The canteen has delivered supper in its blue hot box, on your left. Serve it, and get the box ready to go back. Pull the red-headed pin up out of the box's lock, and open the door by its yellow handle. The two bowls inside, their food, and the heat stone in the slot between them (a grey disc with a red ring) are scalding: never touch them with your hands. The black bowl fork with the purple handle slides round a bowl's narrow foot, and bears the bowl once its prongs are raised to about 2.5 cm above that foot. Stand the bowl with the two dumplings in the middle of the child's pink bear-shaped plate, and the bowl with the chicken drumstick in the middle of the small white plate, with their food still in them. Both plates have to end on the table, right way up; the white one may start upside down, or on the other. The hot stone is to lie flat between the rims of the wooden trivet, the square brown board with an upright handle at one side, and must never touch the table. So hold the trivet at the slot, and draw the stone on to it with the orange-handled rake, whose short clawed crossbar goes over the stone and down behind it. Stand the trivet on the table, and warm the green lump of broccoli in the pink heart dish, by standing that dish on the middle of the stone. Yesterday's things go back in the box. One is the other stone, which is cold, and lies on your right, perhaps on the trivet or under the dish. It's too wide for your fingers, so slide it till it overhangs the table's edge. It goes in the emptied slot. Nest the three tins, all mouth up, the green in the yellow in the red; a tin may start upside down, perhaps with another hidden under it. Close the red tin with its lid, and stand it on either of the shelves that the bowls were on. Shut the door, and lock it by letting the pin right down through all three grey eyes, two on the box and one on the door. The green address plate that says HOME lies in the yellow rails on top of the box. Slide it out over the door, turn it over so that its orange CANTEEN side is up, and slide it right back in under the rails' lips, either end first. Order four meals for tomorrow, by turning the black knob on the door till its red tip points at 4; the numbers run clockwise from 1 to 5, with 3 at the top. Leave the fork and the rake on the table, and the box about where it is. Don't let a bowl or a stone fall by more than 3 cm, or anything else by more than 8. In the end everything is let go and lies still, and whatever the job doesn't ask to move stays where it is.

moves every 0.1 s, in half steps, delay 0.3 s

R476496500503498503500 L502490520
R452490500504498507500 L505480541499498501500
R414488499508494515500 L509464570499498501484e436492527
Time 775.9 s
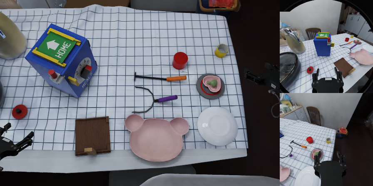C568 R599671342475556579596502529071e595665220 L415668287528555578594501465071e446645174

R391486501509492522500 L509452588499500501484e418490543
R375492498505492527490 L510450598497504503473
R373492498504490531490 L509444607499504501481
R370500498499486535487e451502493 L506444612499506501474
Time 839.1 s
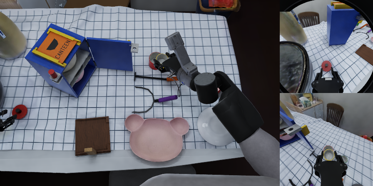C568 R521691364457557570585500552047e598658253 L384704309534570563588500453037e402622207

R497520508
R498526504
R501528501
R500530500
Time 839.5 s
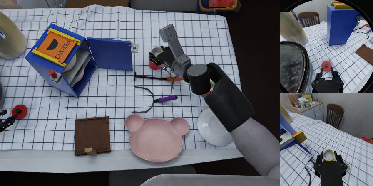C568 R517692371457557570585500552047e593656259 L384704309534570563588500453037e402622207

R499528499
R500526497
R499514499
R500506500
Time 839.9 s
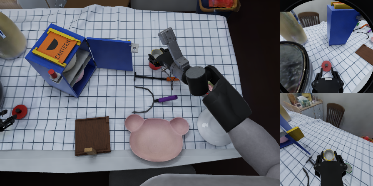C568 R517697372457556571585500552047e592656259 L384704309534570563588500453037e402622207

hold
hold
hold
hold
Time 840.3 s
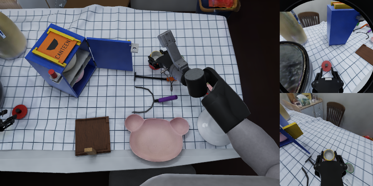C568 R517700371457557570585500552047e591657259 L384704309534570563588500453037e402622207

R500502500500500500514
R500500500500500500508
hold
hold
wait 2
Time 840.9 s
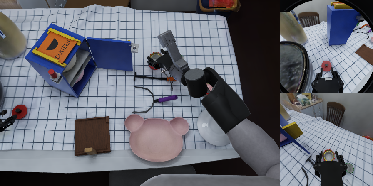C568 R517700371457557570585500552055e591657259 L384704309534570563588500453037e402622207

R509482486
R517462471
R524460470
R524468473
R533486486
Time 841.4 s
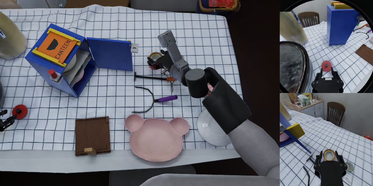C568 R518697369457557570585500552055e593657258 L384704309534570563588500453037e402622207

R543500497
R571514501
R589518504
R595530504
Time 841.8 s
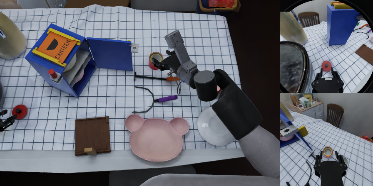C568 R523692365457557570585500553055e599657254 L384704309534570563588500453037e402622207

R585538502
R562540501e518498481
R544536501e506502486
R524526500
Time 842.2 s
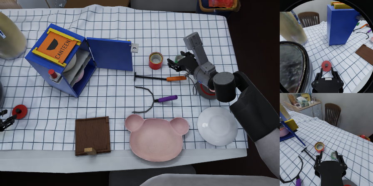C568 R538695366456556570585500553055e607655250 L384704309534570563588500453037e402622207

R517522498
R513512499
R507506499
R504502499
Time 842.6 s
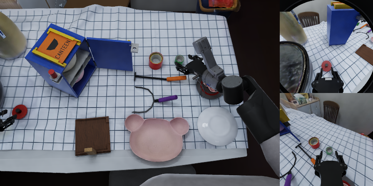C568 R545701366457556570585500552055e610655248 L384704309534570563588500453037e402622207

R504502499
R504502499
R503502500
R503502500
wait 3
R495512512
R486522526
R478522530500500500494
R480516529500500500494
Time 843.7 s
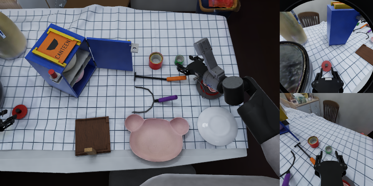C568 R546703366457557570585500552055e609655248 L384704309534570563588500453037e402622207

R485512522500500500492
R486508518501498501495
R490502509501498501489
R496500504500500500489
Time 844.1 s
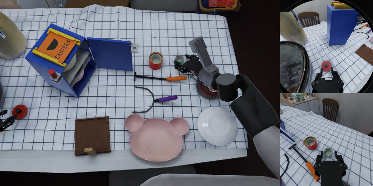C568 R544708371458557570586500552049e605655253 L384704309534570563588500453037e402622207

R496496501500500500489
R497498500500500500489
R499498501500500500489
R499498501500500500494
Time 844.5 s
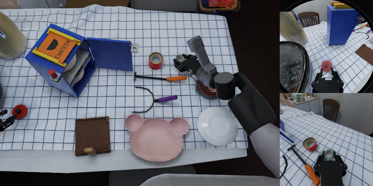C568 R542709373457557570585500552038e603655254 L384704309534570563588500453037e402622207

R499498501500500500494
R497496503500500500494
R497496503500500500504
R497498500
